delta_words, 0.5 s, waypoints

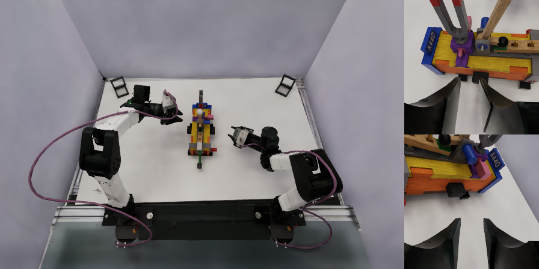R 124 851 523, -82 16 55, 37 -59 72, 32. L -103 809 578, 93 32 15, 12 12 -99, 28. Camera 961, -1 86 51, 100 1 0

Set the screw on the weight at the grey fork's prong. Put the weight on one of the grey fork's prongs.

R right 54 down 14 near 18 tipnear 14 cw 20 tipleft 8 open 1 L left 81 down 11 away 36 tipnear 10 ccw 23 tipleft 7 open 1
